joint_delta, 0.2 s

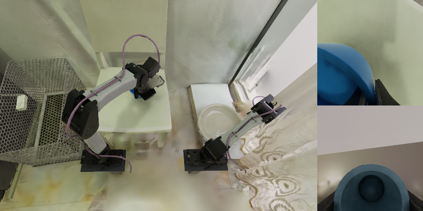R joints -56 164 87 14 25 35, 218 -697 109, -11 -58 -81, -99 14 4, 54. L joints -39 95 77 -57 -5 16, 286 41 472, 25 -9 -96, -79 -59 -15, 8. Camera -172 -3 1232, 46 -2 -89, -1 -100 2

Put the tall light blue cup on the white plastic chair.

R521403462511414360459 L631409458454507524492
